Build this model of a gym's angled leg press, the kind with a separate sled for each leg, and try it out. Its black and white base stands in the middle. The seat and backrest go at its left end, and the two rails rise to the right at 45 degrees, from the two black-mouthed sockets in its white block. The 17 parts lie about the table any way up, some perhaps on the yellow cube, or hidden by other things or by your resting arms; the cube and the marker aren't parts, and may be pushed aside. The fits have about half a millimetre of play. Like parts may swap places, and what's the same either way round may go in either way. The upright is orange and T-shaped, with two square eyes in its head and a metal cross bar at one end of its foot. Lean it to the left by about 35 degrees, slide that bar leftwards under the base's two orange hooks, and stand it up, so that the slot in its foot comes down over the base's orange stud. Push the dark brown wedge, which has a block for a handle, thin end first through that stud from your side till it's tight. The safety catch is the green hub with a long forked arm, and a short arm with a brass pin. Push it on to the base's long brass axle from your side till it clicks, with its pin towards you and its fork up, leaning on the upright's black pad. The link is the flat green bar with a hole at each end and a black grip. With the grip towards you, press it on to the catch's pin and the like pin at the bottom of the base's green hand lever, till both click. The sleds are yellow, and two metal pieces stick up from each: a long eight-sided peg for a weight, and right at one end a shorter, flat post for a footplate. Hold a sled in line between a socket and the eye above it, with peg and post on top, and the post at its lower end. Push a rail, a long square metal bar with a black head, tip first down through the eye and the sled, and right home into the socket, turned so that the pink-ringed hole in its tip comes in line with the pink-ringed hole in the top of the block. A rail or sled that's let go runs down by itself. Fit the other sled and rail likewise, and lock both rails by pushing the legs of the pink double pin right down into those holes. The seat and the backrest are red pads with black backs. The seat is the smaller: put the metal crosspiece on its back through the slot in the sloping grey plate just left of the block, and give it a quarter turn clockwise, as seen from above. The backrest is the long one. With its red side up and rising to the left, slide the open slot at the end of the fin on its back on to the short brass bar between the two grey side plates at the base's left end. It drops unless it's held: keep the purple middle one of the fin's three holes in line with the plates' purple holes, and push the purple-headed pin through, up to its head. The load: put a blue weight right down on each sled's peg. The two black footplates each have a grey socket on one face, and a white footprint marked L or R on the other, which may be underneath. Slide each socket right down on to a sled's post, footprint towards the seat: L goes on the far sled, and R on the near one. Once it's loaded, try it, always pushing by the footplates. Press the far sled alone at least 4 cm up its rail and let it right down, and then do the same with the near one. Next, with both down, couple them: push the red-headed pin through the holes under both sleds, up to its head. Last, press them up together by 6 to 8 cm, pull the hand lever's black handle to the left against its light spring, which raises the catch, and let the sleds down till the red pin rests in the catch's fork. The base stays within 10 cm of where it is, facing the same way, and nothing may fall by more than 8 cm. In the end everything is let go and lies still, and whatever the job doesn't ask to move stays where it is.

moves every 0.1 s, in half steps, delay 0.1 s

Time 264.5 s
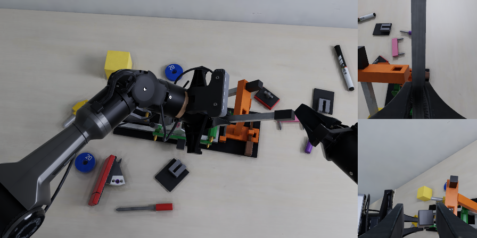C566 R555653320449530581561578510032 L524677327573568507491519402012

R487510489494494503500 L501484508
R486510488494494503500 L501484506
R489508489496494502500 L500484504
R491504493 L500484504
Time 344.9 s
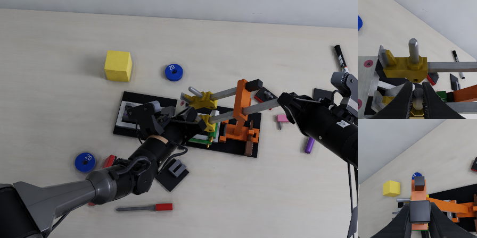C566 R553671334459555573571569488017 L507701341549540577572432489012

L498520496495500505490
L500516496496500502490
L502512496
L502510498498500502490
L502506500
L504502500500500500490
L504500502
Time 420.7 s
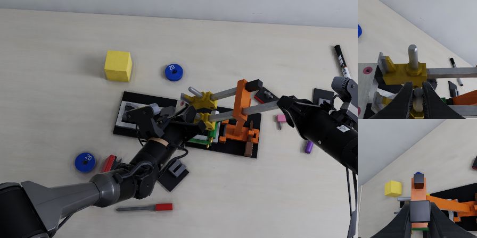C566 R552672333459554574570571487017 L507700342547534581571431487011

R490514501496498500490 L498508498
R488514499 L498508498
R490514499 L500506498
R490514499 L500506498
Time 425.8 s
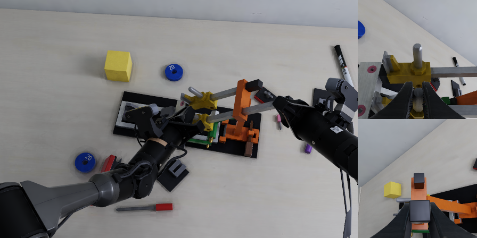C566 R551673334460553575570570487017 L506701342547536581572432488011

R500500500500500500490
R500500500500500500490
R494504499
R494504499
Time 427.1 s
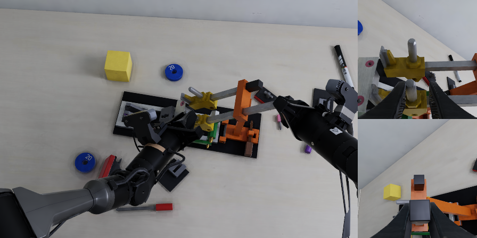C566 R551673334461552576570570487017 L505699338549534580571431486025

R493506491 L476504487
R493506489 L478508488496496504500
R493506489 L478506488496496504500
R493506489 L478506488496496502500
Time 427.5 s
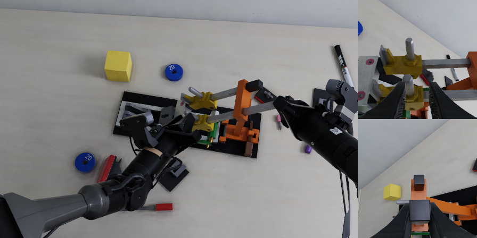C566 R551673334461552576570570487017 L504697335549534581571431486025

R493506489 L479508492
R493506491 L483510496
R493506491 L486510500
R493506491 L486510502
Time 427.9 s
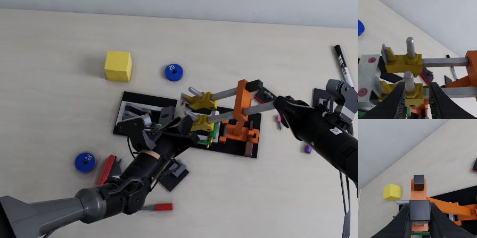C566 R551673334461552576570570487017 L503697334548533581571431486025

R493506491 L486510502
R493506491 L486510502
R493506491 L486512502
R493506491 L486512502
R493506493 L486510502
R493506493 L486510502
R493506493 L486510502
R493506493 L486512502
R491506493 L486512502
R491506493 L488510499
R493506493 L490510501
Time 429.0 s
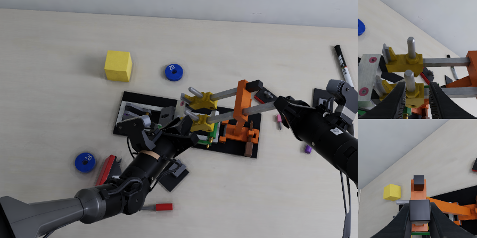C566 R551673334462552576570570487017 L503697334548534581571431487025

R493506493 L490508501
R491506493 L490508501
R491506495 L492508499
R491506495 L492510499
R491506493 L492510501
R491506493 L490508501
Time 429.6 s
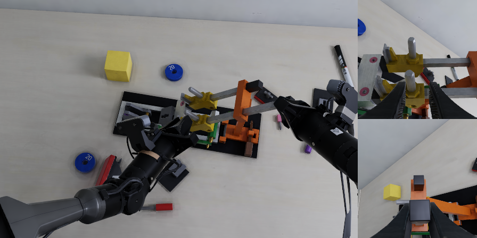C566 R551673334462552576570570487017 L503697334548534581571431487025

R491506495 L490508501
R491506495 L492508501
R491506493 L492510501
R491506493 L492510501
R487510495 L490510501
R483514496 L490508501
R481516496 L492510501
R481520496 L492510499
R479524496 L492510499
R479524496 L492510501
R478524499 L490510501
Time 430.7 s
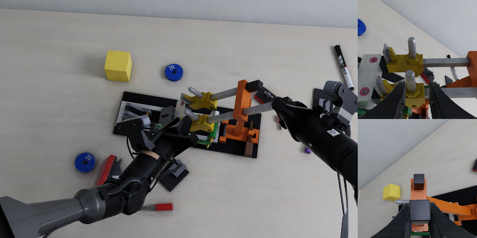C566 R550674334462552576570570487017 L503697334548534581571431487025

R478526499 L490508501
R478526499 L492508501
R478528499 L492508501
R476528499 L492508501
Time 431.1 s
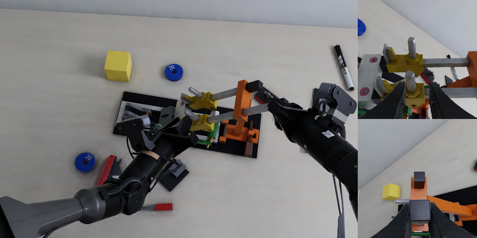C566 R549675334462552577571570488017 L503697334548534581571431487025

R476526499 L492510501
R476528499494496501490 L492510501
R476528499494496501490 L492508501
R478528499494496501490 L492508501
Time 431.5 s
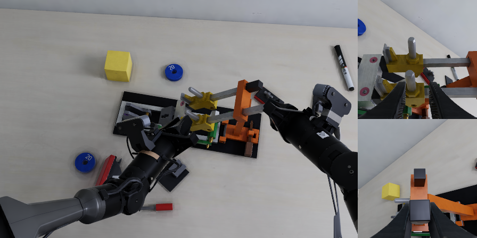C566 R547677334462552577571569488017 L503697334548534581571431487025

R476528499494498501490 L492510499
R475530497 L492510499
R475528497494498501490 L492510501
R475532495492496501490 L492508501
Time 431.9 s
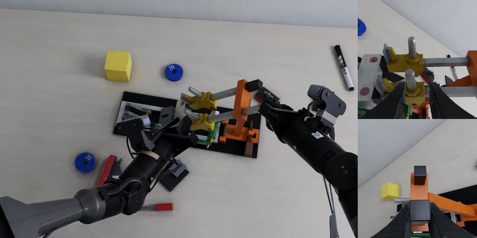C566 R545678334463552577571569488017 L503697334548534581571431487025

R475534495490494501490 L492508501
R475538493488494501490 L492508501
R473540489488494499490 L492508501
R473540489488494499490 L492508501
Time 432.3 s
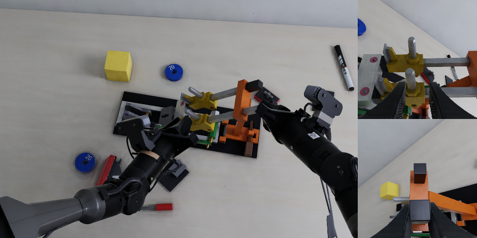C566 R544680335463552577571569488017 L503697334548534581571431487025

R475538489490494499490 L492508501
R473538489490494499490 L492508501
R471542489490492501490 L494508499
R471542489490492501490 L494508499
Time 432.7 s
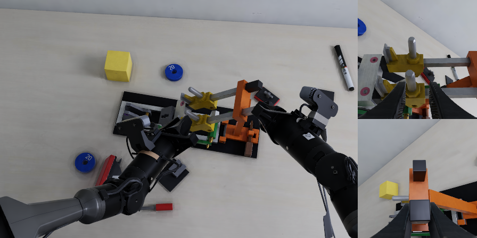C566 R543681335463553577571569486017 L502697334548534581571431487025

R470544487492492501490 L496506500
R470542487494492501490 L498506500
R472538487494492499490 L498504500
R473538489492492499490 L498504500
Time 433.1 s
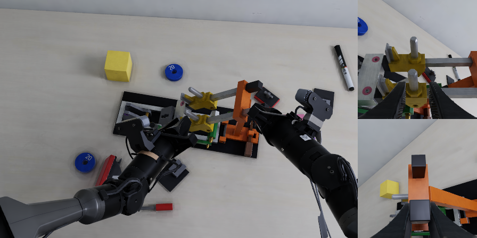C566 R541684335463552577570570486017 L502697334548534581571431487025

R473536489492492499490 L498504500
R473538489492492499490 L498504500
R472540487494492499490 L498504500
R470540487494492499490 L498504500
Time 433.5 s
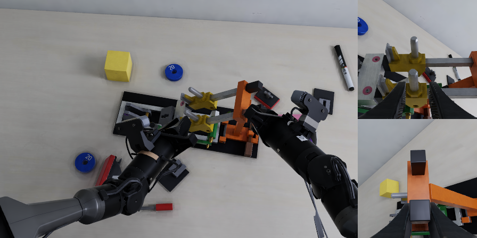C566 R540685335462552577569571486017 L502697334548535581571431488025

R470540487492490499490
R474536487492492499490
R474536487490490499490
R472540487490490497490
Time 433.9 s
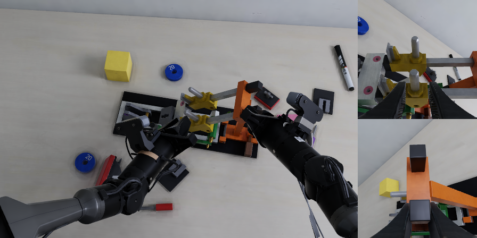C566 R538687335462552577569571486017 L502698334547535581571431488025

R472540487490488499490
R474538487492490499490
R476536485492488499490
R478534484492490499490
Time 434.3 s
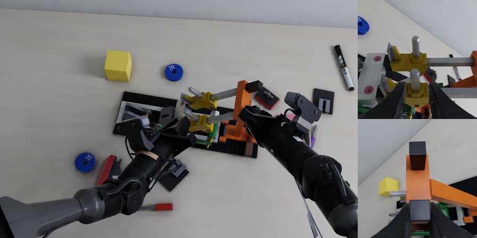C566 R537688335462552576569571486017 L502698334547535581572431488025

R500500500500500500490
hold
R498504498
R492504497
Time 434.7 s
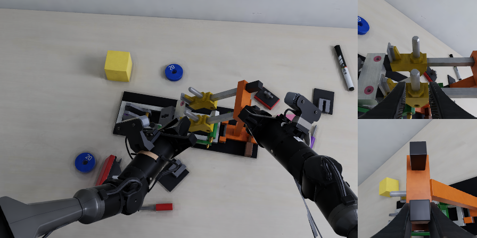C566 R537688335462552577569571486017 L502698334547535581572431488025

R492504497498498500514
R492504497498498500511
R492504497498498500508
R489504495
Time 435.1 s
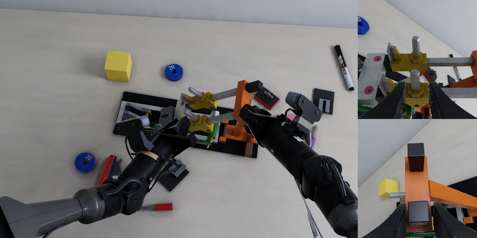C566 R538688336463552577569571485027 L502698334547535581572431488025

R487504495500494500500
R487504495500494500500
R491500489500494500500
R494498485
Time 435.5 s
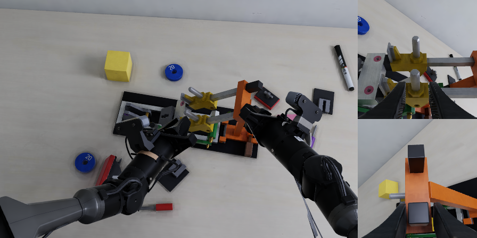C566 R538687336463552577569571485027 L502698334547535581572431488025

R499494476
R502494470498494498500
R502498464496494498500
R500502462494492499500
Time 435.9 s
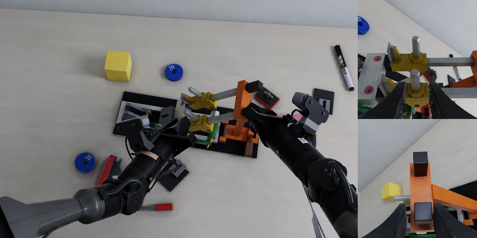C566 R540683334464550579568572486027 L502698334547535581572431488025

R496506464494492499500
R496508468494494499500
R495512474494494499500
R495514478494494499500
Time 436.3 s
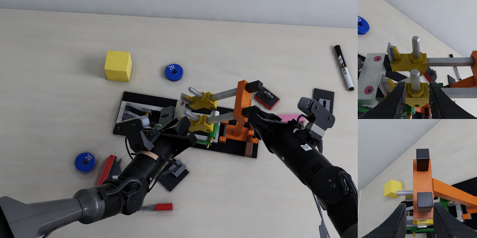C566 R541681331463550579569572487027 L502698334547535581572431488025

R492518481492494499500
R490520483492494501500
R488522485494494499500
R488520487494492499500
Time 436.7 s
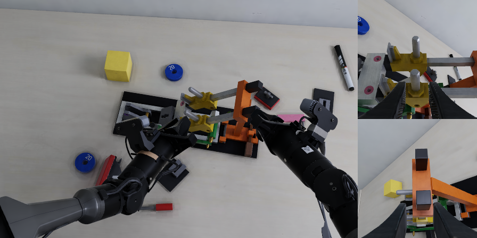C566 R542681330463550578569572487027 L502698334547535581572431488025

R488520487494494499500
R488518487494494499500
R488518487494494499500
R488518487494494499500
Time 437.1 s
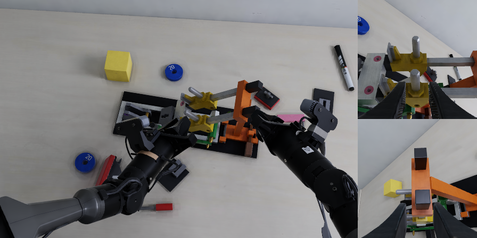C566 R542681329463550578568572486027 L502698334547535581572431488025

R488518487494494499500
R488518487496494498500
R486516488496494498500
R486518488496492498500
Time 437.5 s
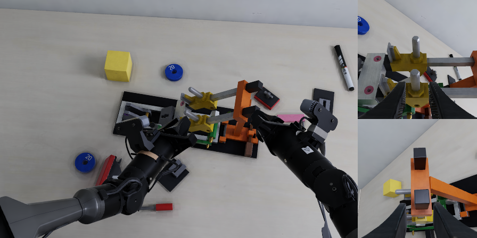C566 R542681329463550578569571486027 L502698334547535581572431488025

R489516489494494499500
R489518489496494498500
R489518489494494499500
R489516489496492498500
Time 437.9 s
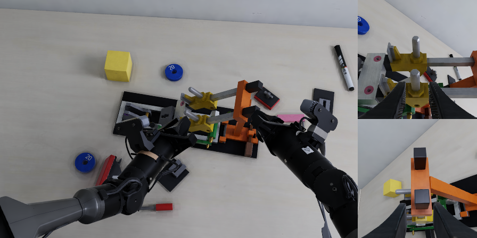C566 R542681329463550578569572486027 L502698334547535581572431488025

R489518489494494499500
R489518489494494499500
R488518487494494499500
R486518488496494498500
